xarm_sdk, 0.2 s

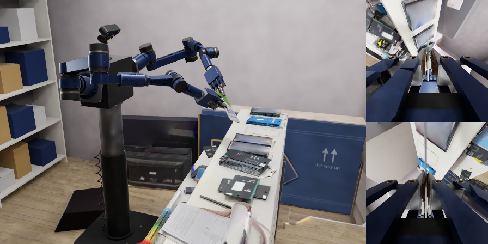R 647 -36 499, 44 77 -47, -71 -2 -70, 3. L 614 59 532, 54 -64 -54, 71 2 70, 9. Camera 1024 -1677 1022, -32 88 -34, 94 34 0
right.set_servo_cartesian([646.8, -35.5, 499.3, -123.6, 32.7, -49.5])
right.set_gripper_position(30)
left.set_servo_cartesian([614.1, 58.6, 531.6, 127.5, 27.8, 60.0])
left.set_gripper_position(96)

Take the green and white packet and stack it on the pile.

right.set_servo_cartesian([646.8, -35.5, 499.4, -123.6, 32.7, -49.6])
right.set_gripper_position(0)
left.set_servo_cartesian([609.0, 64.3, 536.6, 127.6, 27.8, 60.0])
left.set_gripper_position(290)
